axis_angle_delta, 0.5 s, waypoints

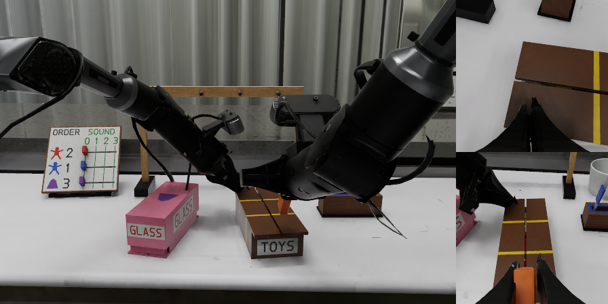R 290 -129 137, 90 15 -41, 17 -99 -1, 12. L 485 -53 62, 22 -66 -72, -95 -31 -1, 0. Camera -271 -71 323, 97 5 -25, 5 -100 0

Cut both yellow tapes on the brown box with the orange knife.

right position: 2.9 -2.4 2.0; rotation: 0.65 -0.03 -0.76 6.8; gripper: 0.0
left position: -0.3 0.9 2.1; rotation: -0.24 -0.01 0.97 7.2; gripper: 5.3
